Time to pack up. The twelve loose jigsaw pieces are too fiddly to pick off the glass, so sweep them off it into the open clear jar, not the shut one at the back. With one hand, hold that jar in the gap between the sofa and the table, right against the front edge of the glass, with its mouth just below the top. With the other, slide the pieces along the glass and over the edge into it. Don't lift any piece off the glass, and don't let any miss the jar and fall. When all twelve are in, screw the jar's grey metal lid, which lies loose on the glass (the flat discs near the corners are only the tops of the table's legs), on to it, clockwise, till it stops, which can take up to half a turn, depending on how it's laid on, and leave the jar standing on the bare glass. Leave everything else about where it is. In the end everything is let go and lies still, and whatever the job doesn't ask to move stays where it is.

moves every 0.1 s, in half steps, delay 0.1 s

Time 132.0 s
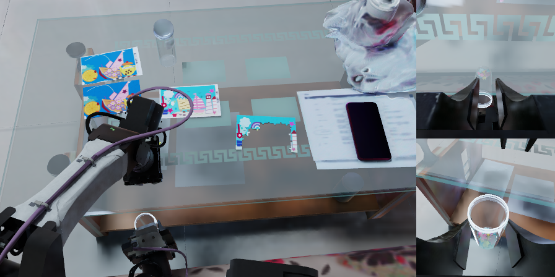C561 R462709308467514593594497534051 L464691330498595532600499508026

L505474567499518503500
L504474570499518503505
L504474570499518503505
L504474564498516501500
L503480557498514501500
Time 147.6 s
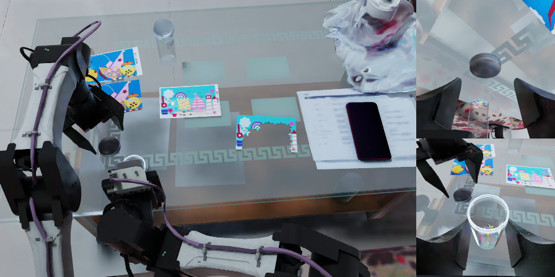C561 R460674328480513597598499520051 L436690355501600499566500575082

R468528496498486496490 L500500496
R468528496498486496490
R468528496498486496490
R472524497498488496490
R479510496499490498490 L499496503
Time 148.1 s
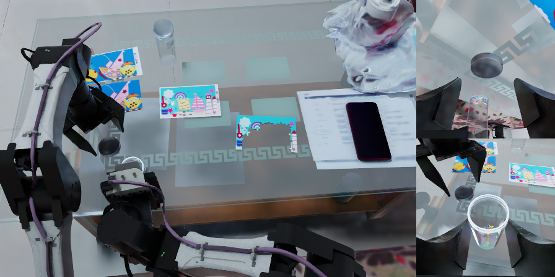C561 R458677328478513597597498523051 L436691355501600497566501575082

R488510497498492496490 L499496503
R494510496 L499496503
R497510497 L499496503
R499510498 L499496503
R501510497
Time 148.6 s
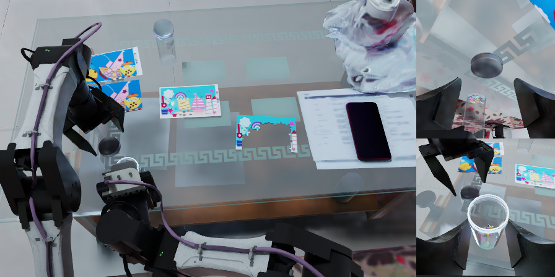C561 R456677328474513596596498526051 L436691355501600497566501575082

R504508498
R504508498
R504508498
R504508498
R504508498
R504508498
R504508498
R504508498499502498520 L500504500
R504508498499502498520 L500512500
R504506498499502498516 L497524499
R503494501 L496532502
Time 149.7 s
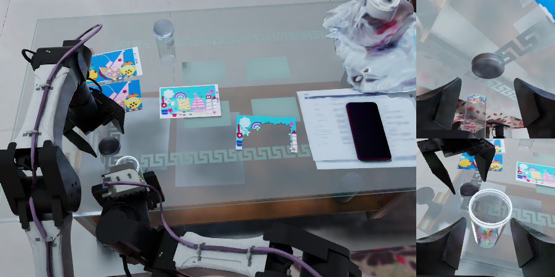C561 R456679328474514595596496527069 L436692353501600495566503575082

R501484502 L496526511509500500500
R501484502 L495516518513500501500
R501492502503502507500 L495504524516500502500
R501498502505502507500 L497506523514500503500
R500512500510502509500 L496504521512500502479
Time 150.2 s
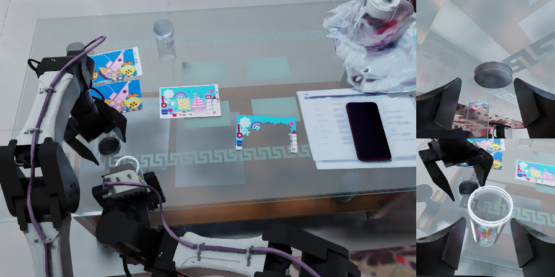C561 R456680328474515595596495527070 L436697351502600492566504575082

R501526502515502509500 L496504521512500502479
R501540502518502507500 L495504518510500502460
R503542503520502506500 L496504515510500502460
R503532503522504510500 L496502511507500501460
R503520501523504512500 L496502511507500501460
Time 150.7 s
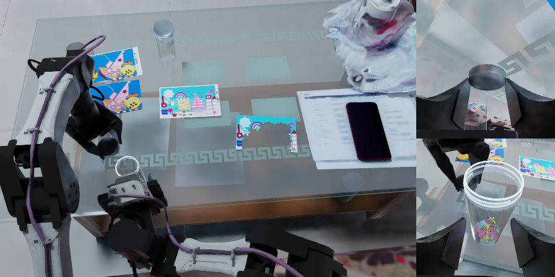C561 R456689328473509596596494528070 L436698353502600495566502575053

R503508501521504513500 L496502511505500502460
R504502498518504512500 L497502508
R503492497514504511500 L497494508
R505484496509504511500 L496484506
R502482495506504508500 L498474505
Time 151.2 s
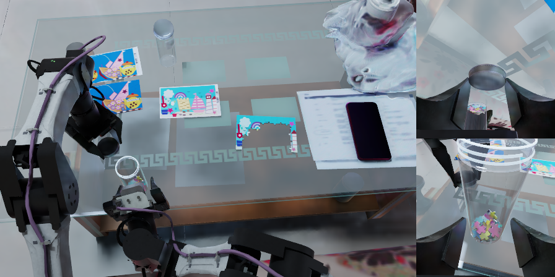C561 R456694329473500596596495527070 L436698353502600496566501576053

R502484495505504507500 L497466508
R502488495504504505500 L496460506
R501488493504502505500 L497462497
R501490493504502505500 L498472486492500501490
R500496496 L499474478489500500490
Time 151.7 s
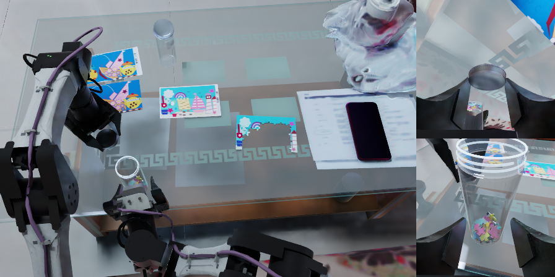C561 R456692329474498596596497526070 L436694357502600503566497575053

L499474478489500500490
R503504501 L499480477487500501490
R501504502 L499486477487500501490
L500494476487500499490
L500502474485500500490
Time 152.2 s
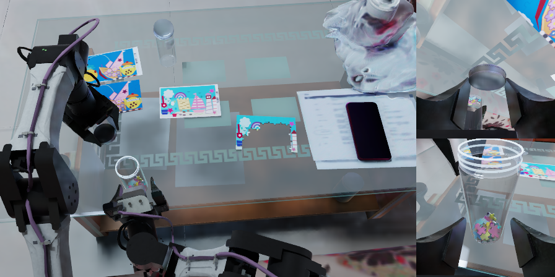C561 R456692328474496597597498526070 L436689357501600504566496575053

L500502474485500500490
L499502477487500499490
L499502478487500501490
L498506481487500501490
L499510483489500500490
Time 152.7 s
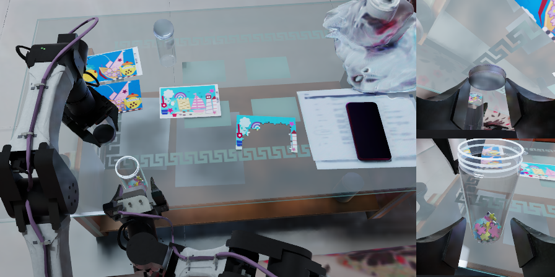C561 R456692328474496597597498526070 L436688356502600503566497575053

L498514486491500500490
L498512490494500501490
L499510494
L499510494
L500508496
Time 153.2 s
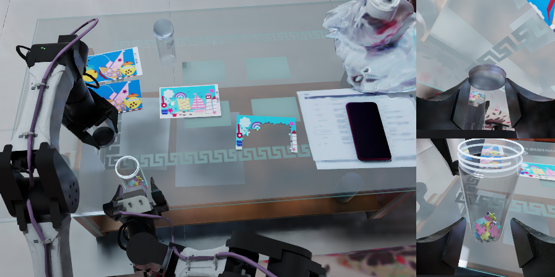C561 R456692328474496597597497526070 L436688355502600499565499576053

L501506497
L500504500
hold
hold
L500498504
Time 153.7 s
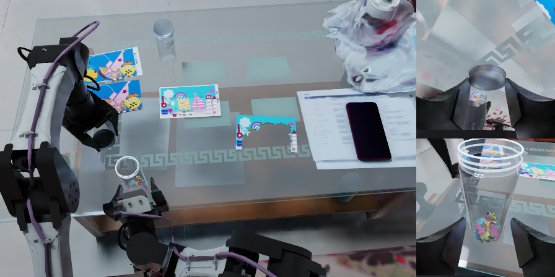C561 R456692328474496597597497526070 L436689354501600497565501576053

L500498504
L501498506
R500500500500500500460 L502490504502496499490
R498500501500500500460 L502484504504492500490
R498500501500500500460 L504466500506480499490
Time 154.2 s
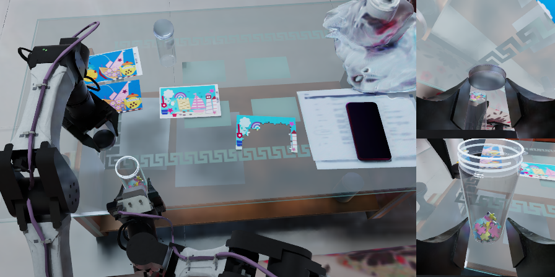C561 R456692328474496597597497526053 L436689354501600497565501576053

R500500500500500500460 L506448498510468498490
R500500500500500500460 L507428495514458496490
R500500500500500500460 L509404496518452496490
L510384502525448498490
L512382502524446496490
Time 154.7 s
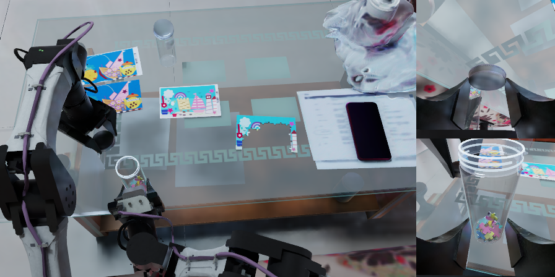C561 R456692328474496597597497526050 L437686352501600498550501587053

L514390492522446495490
L514398487517446495490
R500502500 L523408473512446493490
R500504500 L530412463510446493490
R498504501 L544424441506448493490
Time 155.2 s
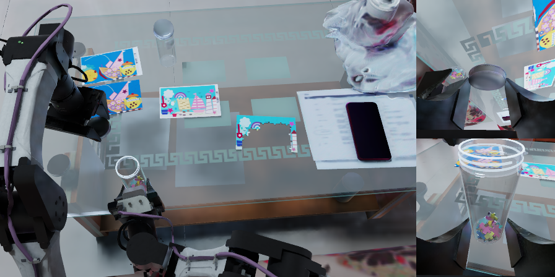C561 R456692328474496597597497526050 L438672352500600508520492598053

R500504500 L557432430503450492490
R500504500 L551444447504464494490
R500504500 L553448451505466496490
R500504500 L549456448502464495490
R500504500 L541462449500470496490
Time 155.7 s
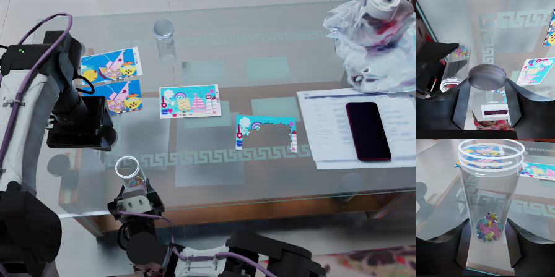C561 R456692328474496597597498526050 L445666341501600505495495600053

R500504500 L543460453503472497490
R500504500 L539462455501474497490
L535470454499478498490
L532472458499482498490
R500504500 L526474460499484498490
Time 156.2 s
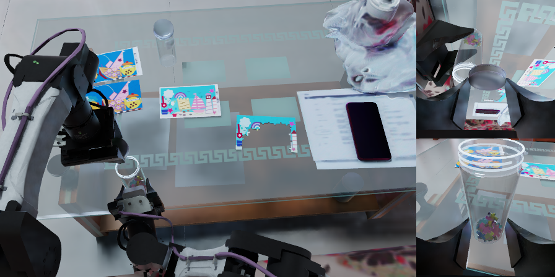C561 R456692328474496597597498526050 L452665334501600502480499598053

L524476461500486500490
L522474464500490500490
R502504499 L518476466500492500490
R502504499 L515478469502492499490
L514480468500494500490
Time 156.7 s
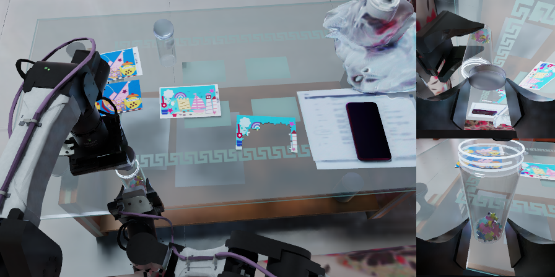C561 R456692328474496597597498526051 L455666331500600498473502596053

L512476473
R502504499 L513476479
L509478481
L507476482506498499490
L507474486506498499490
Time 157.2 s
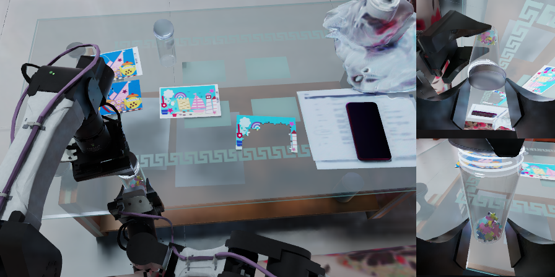C561 R456692328474496597597498526051 L456667328500600496471504596053

L506474489506500499490
L507476491506500499490
L507476491506500499490
L507476491506500499490
L503482492
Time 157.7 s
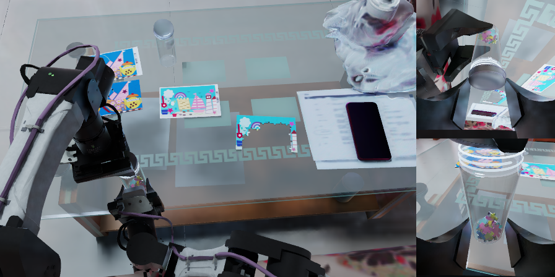C561 R456692328474496597597498526051 L457665328500600498470502595053

L501492493
L500502496
L500504496
L500504496
L498504496
L499504498
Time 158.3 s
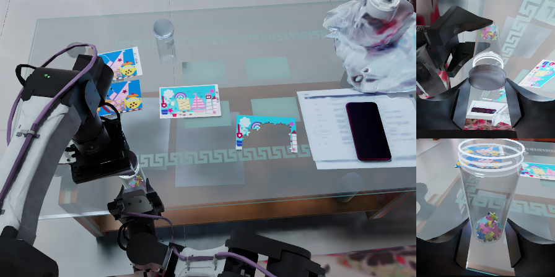C561 R456692328474496597597498526051 L457663327500600500470500595053

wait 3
L500508504
L501514506
L500514509
L500512509
L500510511
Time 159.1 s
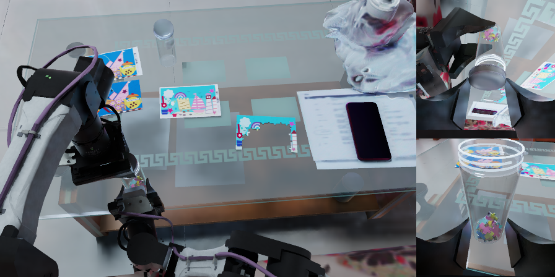C561 R456692328474496597597498526051 L457664326500600498470502595053

L500510511
L501508513
L501508513
L501506513
L501506513
L501506513
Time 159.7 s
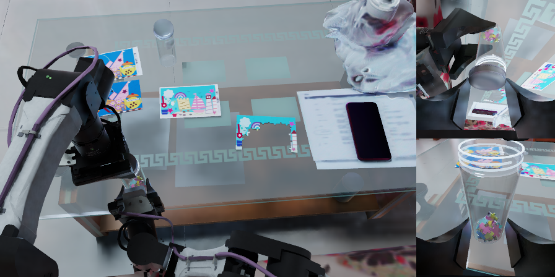C561 R456692328474496597597498526051 L457664326500600498470502595053

L500506511
L501504508
L500500504
hold
hold
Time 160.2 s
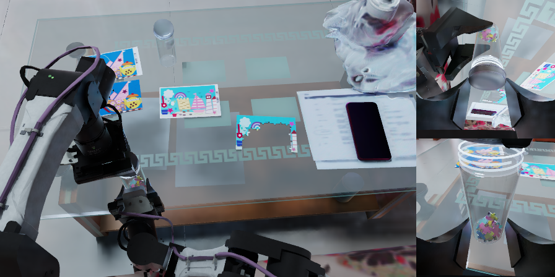C561 R456692328474496597597498526051 L457665328500600499470501595053

hold
L501502502
L501508502
L501514502
L502518499
L501522497
L499520498
L500520500
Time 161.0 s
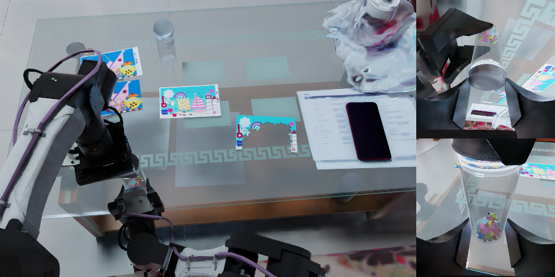C561 R456692328474496597597498526051 L457668328500600498470502595053

L499518503
L498522501
L498526501
L500526500
L500526500
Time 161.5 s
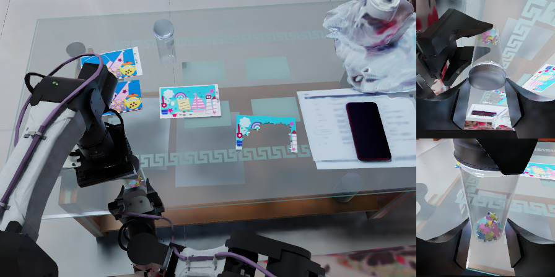C561 R456692328474496597597499526051 L458669327501600500470500596053

L499526498
L497526499
L497526499
L497526499
L499526498
L499526498
L497526499
L497526499
L497526499
L499526498
L497526499
L497526499496516502490
L499526498496532502490
L498526496496546502490
L499526498496556502490
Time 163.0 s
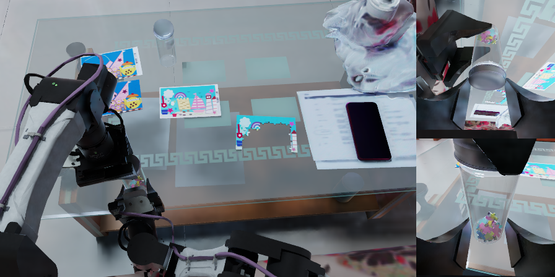C561 R456692328474496597597499526051 L458669327501600501476499597053

L499526498496560502490
L501526497494564502490
L501526497494564502490
L499526498494564502490
L497526499493564503490
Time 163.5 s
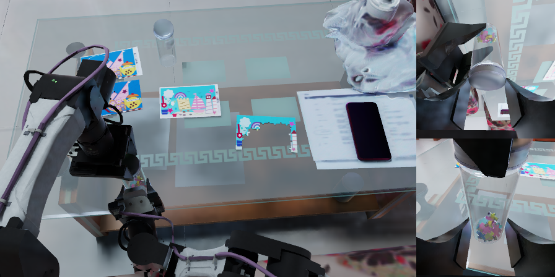C561 R456692328474496597597499526051 L458669327501600502508498600053

L497526499492564501490
L497526499492548501490
L497526499494532502490
L497526499494520502490
L498526501494514502490
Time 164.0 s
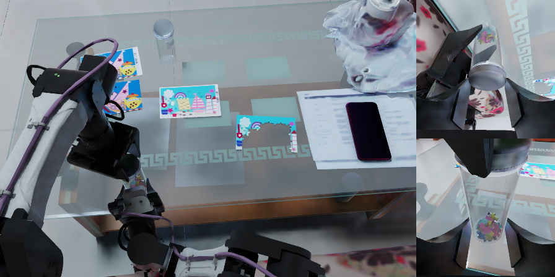C561 R456692328474496597597498526051 L458669327502600501533498594053

L498526501494512502490
L498526501494510502490
L498526501494508502490
L498526501494508502490
L498526501494508502490
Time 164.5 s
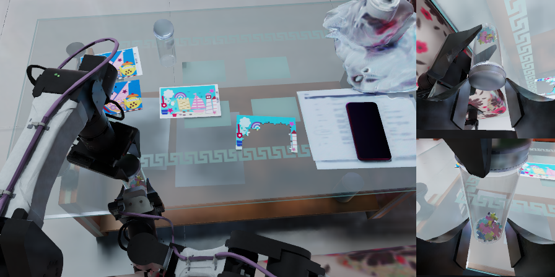C561 R456692328474496597597498526051 L458669327502600502536498593053

L498526501494508502490
L498526501494508502490
L498526501494508502490
L498526501494506502490
L498526501494522502490
L497526499494538502490
L497526499494552502490
L497526499493560503490
L497526499493562503490
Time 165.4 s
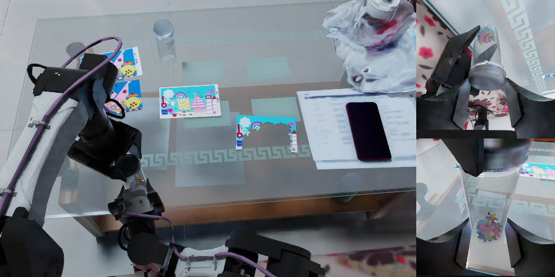C561 R456692328474496597597498526051 L457669327502600502549497587053

L497522499494560502490
L497520499494560502490
L497518499494560502490
L497516499496560502490
L497516499496562502490
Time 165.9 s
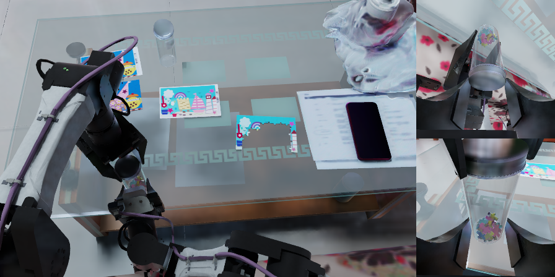C561 R456692328474496597597498526051 L457670326502600500575498566053

L497516499496546502490
L498516501494532502490
L498516501494518502490
L498516501494512502490
L500516500494508502490
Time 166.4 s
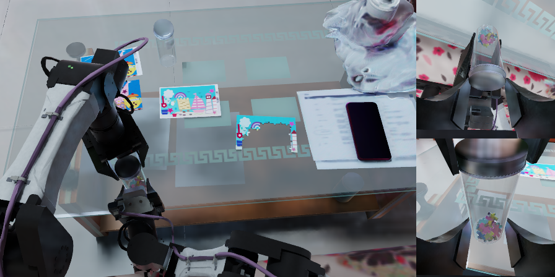C561 R456692328474496597597498526051 L457670326502600500587498549053

L500516500494508502490
L500516500494506502490
L498516501496504502490
L500516500
L500516500
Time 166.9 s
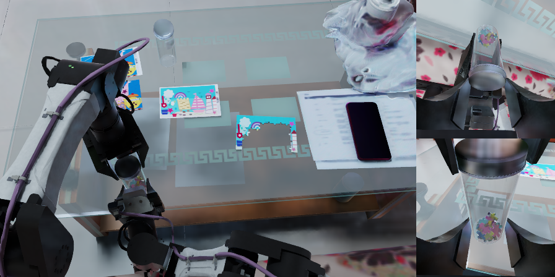C561 R456692328474496597597498526051 L457670326502600500588498547053

L500516500
L500516500
L500516500
L498516501496520502490
L497516499496536502490
L497516499496550502490
L497516499494556502490
L497516499494560502490
L497516499494562502490
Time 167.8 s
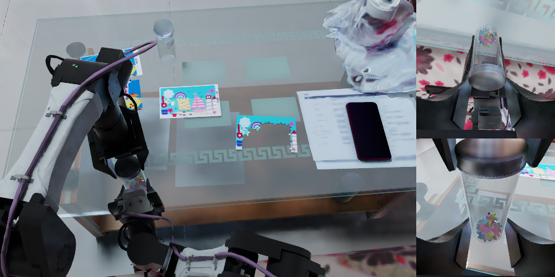C561 R456692328474496597597498526051 L457670326502600500596498528053

L497514499496564502490
L497512499496568502490
L497510499496570502490
L497508499496570502490
L497506499496570500490
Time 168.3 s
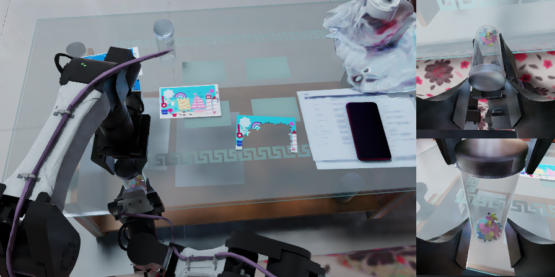C561 R456692328474496597597498526051 L456670326501600500600499496053

L498504501496570500490
L498504501496568500490
L498504501496568500490
L498504501496568500490
L498504501495566498490
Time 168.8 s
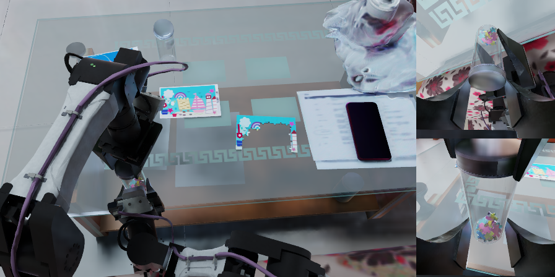C561 R456692328474496597597498526051 L456670326499600499591500459053

L499504498495550498490
L499504498497534497490
L501504497497520497490
L501504497497512497490
L501504497497510497490
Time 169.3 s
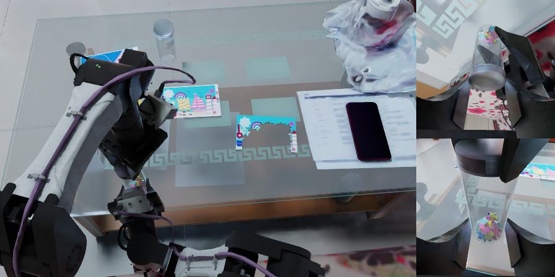C561 R456692328474496597597498526051 L456670327499600499580500440053

L501504497497508497490
L503504497497506497490
L505504496
L503504497
L503502497
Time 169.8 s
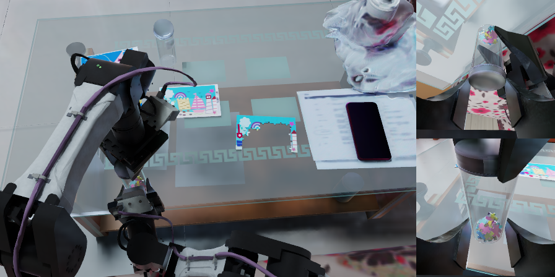C561 R456692328474496597597498526051 L455670327499600499578500437053

L503502497
L503502497
L503502497
L501502497497512499490
L501502497497528499490
L501502497497540499490
L498502496497548499490
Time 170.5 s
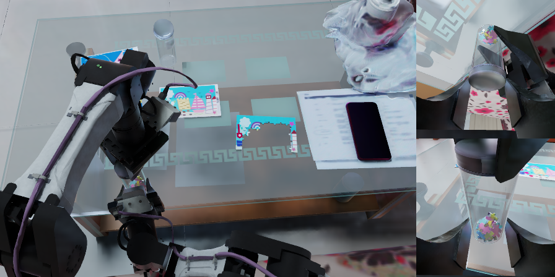C561 R456692328474496597597498526051 L455670327499600498574499433053

L497502497497554499490
L498502496500556500490
L498502496500544500490
L498502496500538500490
L497502497498534501490
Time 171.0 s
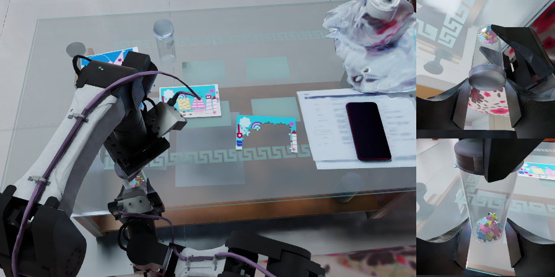C561 R456692328475496597597498525051 L455670327500600498561499421053

L497502497498532501490
L497502497498530501490
L497502497499528503490
R496500500 L497502497499528503490
R496500500 L497502497499526503490
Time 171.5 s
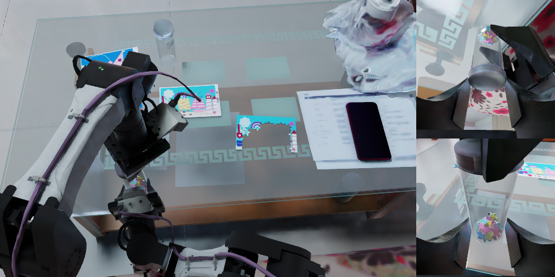C561 R456692328475496597597498525051 L455670327500600498559498419053

R496500500 L497502497499526503490
R495500498 L497502497499526503490
R495500498 L497502497499526503490
R496500500 L497502497499526503490
L497502497499526503490
L497502497499540503490
L495502498499554503490
L495502498499568503490
L495502498500576504490
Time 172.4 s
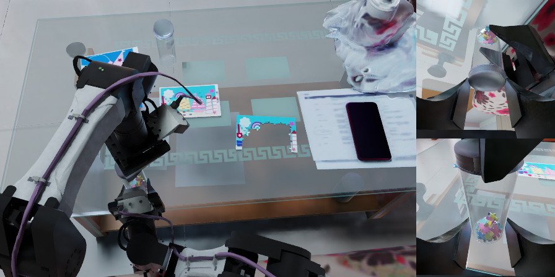C561 R456692328475496597597498524051 L456670327501600498554497416053

L493502499500566504490
L494502501500554504490
R497500497 L494500501500542504490
L494500502502534504490
L494500502502532504490
